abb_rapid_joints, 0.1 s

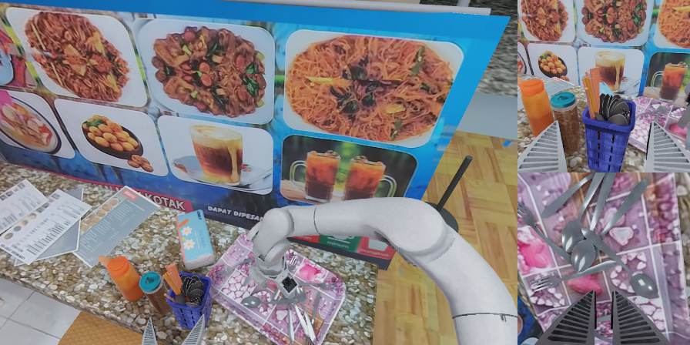R joints 52 -7 -123 -83 -34 44 42, 500 38 72, 21 1 -98, -63 76 -13, 22. L joints 128 -4 -8 -163 -6 16 -5, 336 270 199, 93 3 -37, 4 -100 1, 119. Camera 20 46 1029, 71 1 -70, -1 -100 -3
T_ROB_R: MoveAbsJ [52.0,-6.7,-122.5,-82.8,-33.8,43.6,41.7], vmax, fine, tool0;
T_ROB_R: g_MoveTo 22.3;
T_ROB_L: MoveAbsJ [128.0,-4.4,-8.3,-162.7,-6.0,16.1,-4.9], vmax, fine, tool0;
T_ROB_L: g_MoveTo 119.1;

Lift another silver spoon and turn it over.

T_ROB_R: MoveAbsJ [52.3,-7.0,-121.3,-86.6,-53.8,54.6,27.5], vmax, fine, tool0;
T_ROB_R: g_MoveTo 23.6;
